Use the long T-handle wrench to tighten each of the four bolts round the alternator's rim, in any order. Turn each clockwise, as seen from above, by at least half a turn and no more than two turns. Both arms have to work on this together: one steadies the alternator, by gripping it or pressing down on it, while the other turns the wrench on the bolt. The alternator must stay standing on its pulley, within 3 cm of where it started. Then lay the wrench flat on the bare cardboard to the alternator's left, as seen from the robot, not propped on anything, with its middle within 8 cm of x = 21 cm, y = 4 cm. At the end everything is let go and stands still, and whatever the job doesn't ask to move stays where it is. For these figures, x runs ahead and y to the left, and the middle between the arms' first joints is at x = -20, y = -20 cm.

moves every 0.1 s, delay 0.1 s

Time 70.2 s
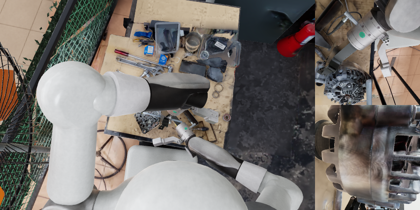C576 R506756314445530578483405525023e602700225 L503713287468594487486482403008e467602281

L500500500
hold
hold
hold
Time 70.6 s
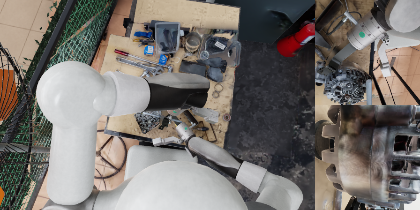C576 R506756314445530578483405525023e602700225 L503713287468594487486482403008e467602281

L499500500
L498500499
L497500500
L497500501
L497500499
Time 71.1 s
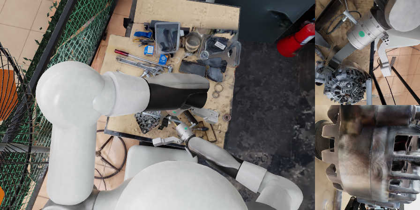C576 R506756314445530578483405525023e602700225 L503713287468594487486482403008e466602281

L498499497
L498500498
L498500500
hold
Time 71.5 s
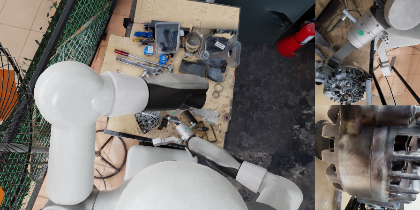C576 R506756314445530578483405525023e602700225 L502713287468594487486482403008e464602281

L499500499
L492498496502500493493
L485496494505500488493
L488495496503499491493
L490496496502499492493e476486491
L490498495503500491493e476483488
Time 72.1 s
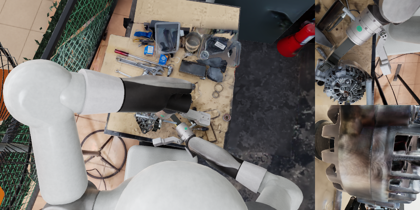C576 R506756314445530578483405525023e602700225 L498712285480598491484488402008e451600282

L487497497504500492493
L492498498502499495493
L494499498502499496493
L494500498502500495493e486494493
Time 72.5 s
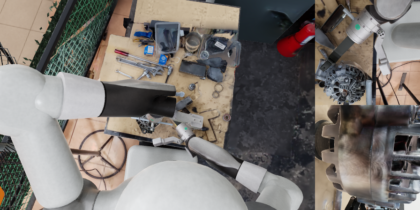C576 R506756314445530578483405525023e602700225 L495712284489599495483493402008e443596279

L493499498502500494493e483494492
L493499498502500495493
L494499498502500495493
L495499499502500495493
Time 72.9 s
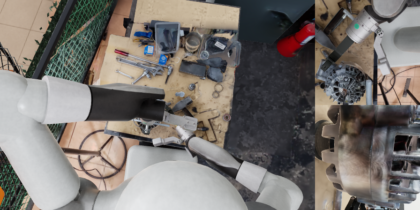C576 R506756314445530578483405525023e602700225 L492712283497600498483497402008e436595277

L497499500
Le494504501
Le497504502
hold
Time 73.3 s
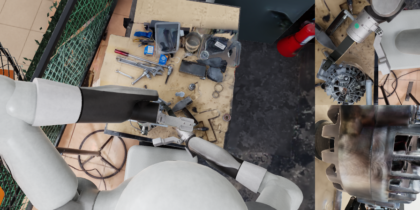C576 R506756314445530578483405525023e602700225 L491712283500600499483499402008e432595276

hold
hold
L500501500
hold
L500502500
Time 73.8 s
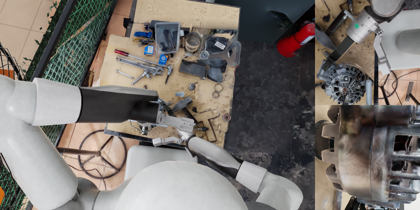C576 R506756314445530578483405525023e602700225 L491712283500600499483499402008e432596276

L500502500
L500502500
L500502500
L500503500e498506504
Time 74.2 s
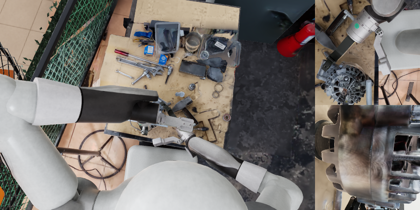C576 R506756314445530578483405525023e602700225 L491713283500600499483499402008e431596277

L500503500e498507505
L500500500
L500500500
hold
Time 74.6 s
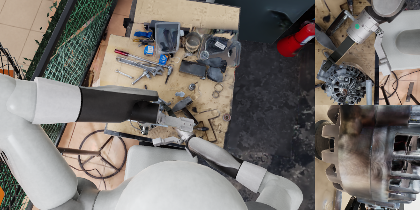C576 R506756314445530578483405525023e602700225 L491713283501600499483499402008e431598277

hold
L500500500500507501493
L499500500500513501493
L499499499501524501493
L498499499501533501493
L498499500501537502493e504496498
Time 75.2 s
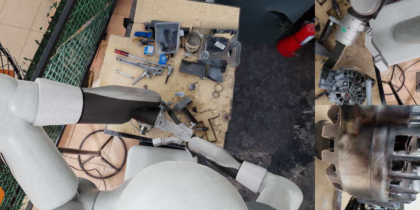C576 R506756314445530578483405525023e602700225 L492713283500600500456500410008e432596277

L497500500501539502493e501499499
L499500498500541501493
L498500498500542501493
L498500498501542501493
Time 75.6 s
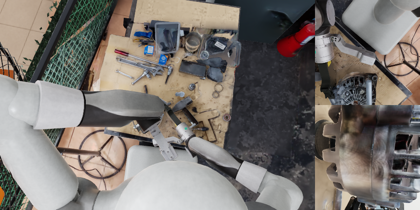C576 R506756314445530578483405525022e602700225 L491712283499600502413500451008e433594275

L497500499501540501493e491506502
L496500499501537501493e486510505
L498500498501533500493
L498500498500531501493
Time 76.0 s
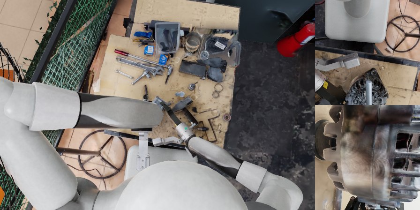C576 R506756314445530578483405525022e602700225 L491712283501600505400500507008e431595275

L497500499500529501493e488511504
L497500499500527501493e484515506
L497501499499525501493
L497501499499524501493
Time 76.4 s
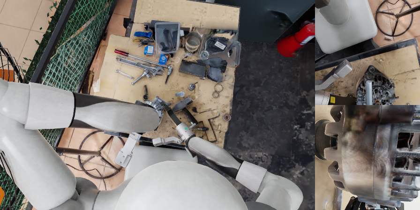C576 R506756314445530578483405525022e602700225 L491712283503600505412500548008e427598277

L497501499500523501493
L497501499500523501493e487515505
L497501499500523501493e486519506
L498501499499522500493
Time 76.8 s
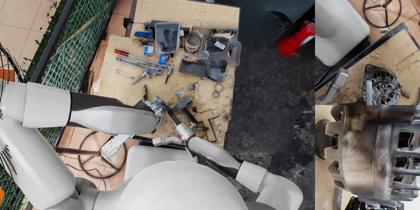C576 R506756314445530578483405525022e602700225 L491712283504600505435499576008e424602278

L498501499499523501493
L498501499499524501493
L498501500500524501493
L498501500500523500493
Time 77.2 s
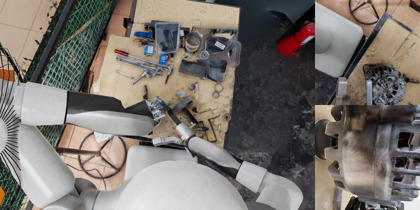C576 R506756314445530578483405525022e602700225 L491712283505600503465499594008e420609280

L499501500500524500493e493513503
L499501500500525500493e496509502
L499501500500527501493
L500501500500529501493
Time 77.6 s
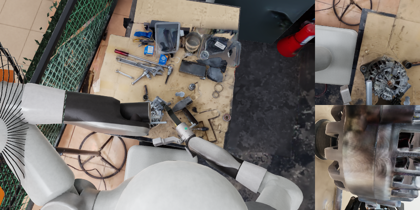C576 R506756314445530578483405525022e602700225 L491712283505600501502499600008e417613281

L500501500500531500493e514471493
L499500500500534500493e520461490
L494500502501536503493
L497500502501529502493
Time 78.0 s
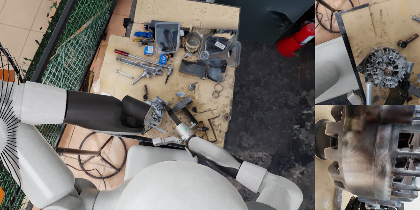C576 R506756314445530578483405525022e602700225 L492712282506600498549499587008e421606279

L498500501501521501493
L499499501500506501493
L499497501500495501493
L500492501500491500493
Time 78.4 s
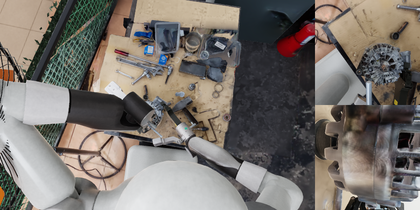C576 R506756314445530578483405525022e602700225 L491712283504600497566499575008e423602278

L500488501500491500493
L500474501501487500493
L500461500501484500493
L501473501501491499493
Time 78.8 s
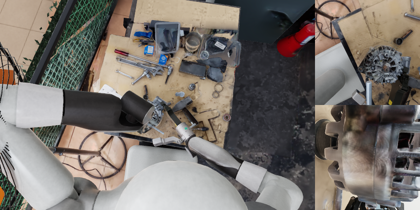C576 R506756314445530578483405525022e602700225 L491704282504600497552500585008e421601276

L501491502
hold
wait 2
L499500500499487501493
L499500500499474501493
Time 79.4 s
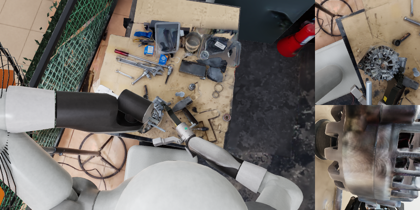C576 R506756314445530578483405525022e602700225 L491700283505600498544499590008e419599273

L501500500498462500493
L501500499497454500493e508487494
L499500499497449501493e526457478
L496499505499440503493e536443469
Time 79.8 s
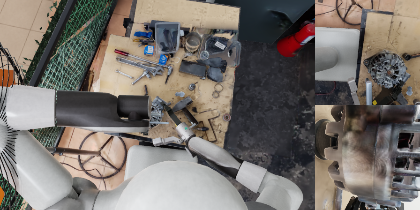C576 R506756314445530578483405525022e602700225 L492700281507600496500504600008e418601274

L494499508499431504493e538446466
L491499510499425506493e537453467
L489499511498420507493e534461470
L488499511498417507493e528470474
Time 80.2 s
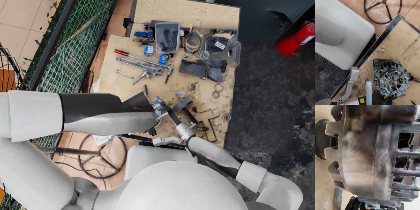C576 R506756314445530578483405525022e602700225 L495700281510599496444509583008e427589267

L486499509497418507493e520478480
L486500505496420507493e512487486
L487500502495425506493e505494493
L491500499495433504493
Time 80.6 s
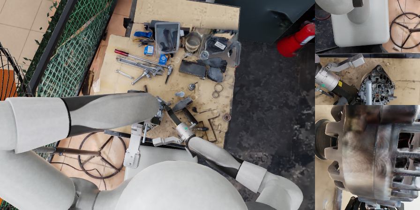C576 R506756314445530578483405525022e602700225 L493700284508600499400508504008e432583262

L495501498497453503493
L497501500498468502493e489510509
L497500505498481502493e484516516
L498500506497490502493
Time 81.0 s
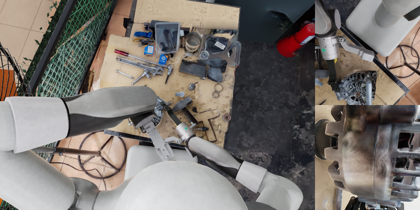C576 R506756314445530578483405525022e602700225 L490700284504600499418503443008e432583263

L495500517496490505493
L491500523495487507493e502516520
L488501528494485507493e496522523
L489502527493485504493
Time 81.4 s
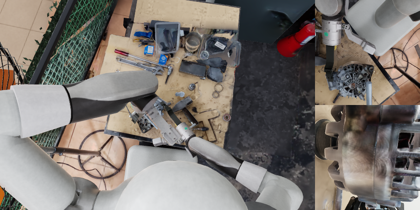C576 R506756314445530578483405525022e602700225 L487699291496600493429493430008e431588269

L485503530493485504493
L482503530492484504493
L482503531492484504493e495524519
L481503531493485504493e495526520
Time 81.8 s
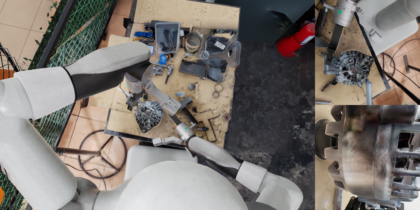C576 R506756314445530578483405525022e602700225 L480700303493598482447481417008e431595275

L486508526492484504493
L488511522493485505493
L493509513496491504493
L497511506496494503493e505514510
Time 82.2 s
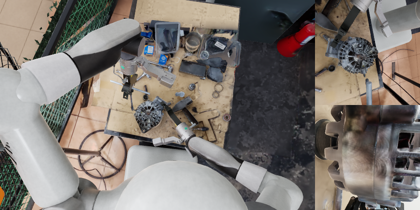C576 R506756314445530578483405525022e602700225 L475702313492595471466470411008e432603282

L500514502496494503493e507514510
L501515501496494503493
L501512501497495502493
L500509502498496502493
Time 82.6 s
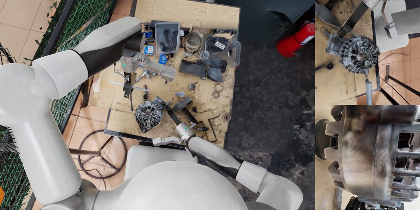C576 R506756314445530578483405525022e602700225 L474707315491593466475465410008e435607285

L500506500499497501493
L500505500499498501493
L500506500498497501493
L500507500498497502493
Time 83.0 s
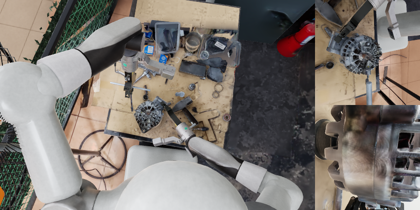C576 R506756314445530578483405525022e602700225 L474709315491593464480463409008e437609286

L500508500498497502493
L500505500498498501493
L500503500
L500500500
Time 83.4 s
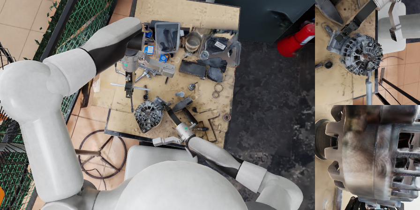C576 R506756314445530578483405525022e602700225 L474712315491592461483460410008e440610287

hold
hold
L498500499500500498493
L495499498501499496493
L489499498502498492493e461505493
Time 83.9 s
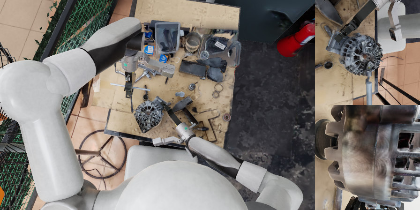C576 R506757314445530578483405525022e602700225 L474712315492592461483461410008e438610287

L487498497502498490493e452509491
L491499497501497491493
L493500497501498493493
L493500499501499494493
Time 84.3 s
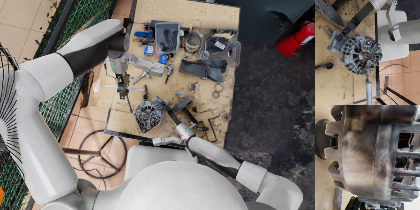C576 R506757314445530578483405525022e602700225 L469711314504593463481465408008e425612284

L493499499501499494493e475511493
L493500499501499495493e474513493
L497501497500498495493
L496501497500499496493
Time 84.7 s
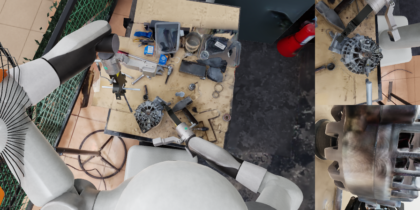C576 R506757314445530578483405525022e602700225 L466711314511593465480468408008e416615281

L495500498501499495493
L496500499501499497493
L498500500
Le495506499
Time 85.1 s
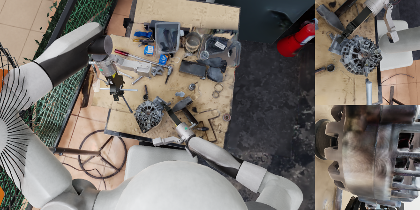C576 R506757314445530578483405525022e602700225 L465711313516593465479469407008e412616279

Le495506499
hold
hold
hold
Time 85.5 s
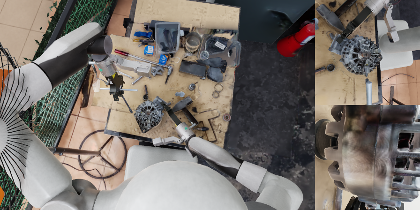C576 R506757314445530578483405525022e602700225 L465712313516593466480469407008e411618279

hold
L502501500
L504503498
L503502498
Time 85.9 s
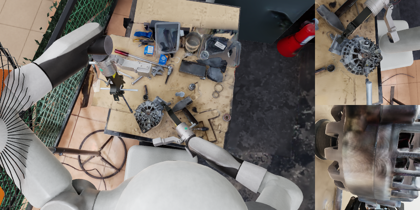C576 R506757314445530578483405525022e602700225 L465712313516593466479469407008e411618279

L505502498
L506503498
L505503498
L503502498
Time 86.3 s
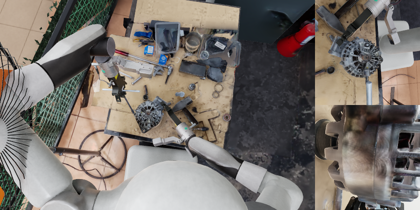C576 R506757314445530578483405525022e602700225 L467713312516593466479469407008e411618280

L501502499
L501502499
L500502499
L500502499e496505499
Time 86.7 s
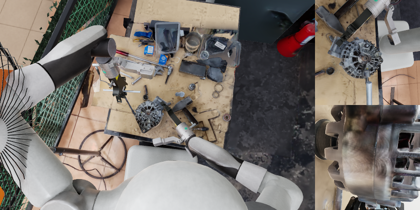C576 R506757314445530578483405525022e602700225 L467713312516593466479469407008e412618280

L500502500e495506499
L500502499
L499502499
L498502499
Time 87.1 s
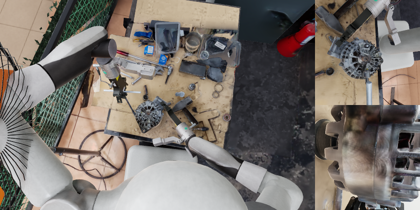C576 R506757314445530578483405525022e602700225 L468714312516593466479469407008e411620280

L498502500
L499502500
L499503499
L500500500
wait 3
L500500499
L501500498
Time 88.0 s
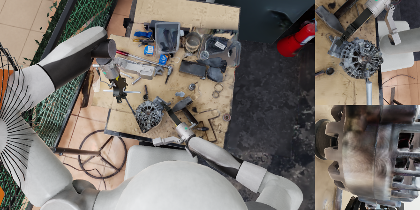C576 R506757314445530578483405525022e602700225 L467714312516593466479469407008e411620280

L501499497
L501499497
L501500497
L502500498
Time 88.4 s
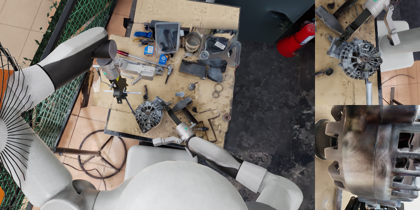C576 R506757314445530578483405525022e602700225 L468714311516593466479469407008e411620280

L501500498
L500500498
L500501499
L501501499
L505499492506500503493
L509495485513500507493
